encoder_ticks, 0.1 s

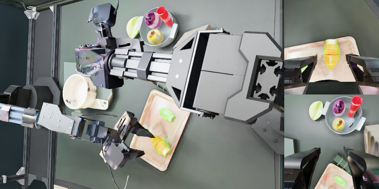R joints -11 2 12 -21 65 82, 144 -73 157, 26 17 -95, 11 -98 -14, 45. L joints -8 26 -3 -15 42 35, -114 -85 82, -26 -40 -88, -84 55 0, 54. Camera 0 -500 746, 4 55 -84, 4 -84 -55
1924,2068,2185,1814,2788,2980,45,1955,2349,2015,1881,2525,2448,54

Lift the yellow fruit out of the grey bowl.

1869,2125,2096,1869,2846,3012,46,1955,2359,2008,1883,2528,2441,55
